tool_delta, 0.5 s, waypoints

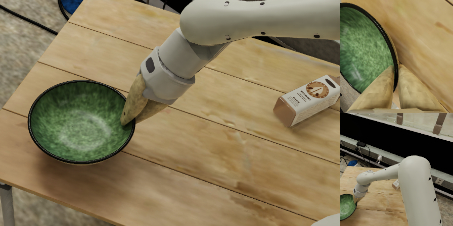R 4 791 616, -49 86 -15, 82 52 25, 9. Camera 853, 9 78 63, 99 -11 0

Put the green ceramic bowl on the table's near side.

R389696396499514524491
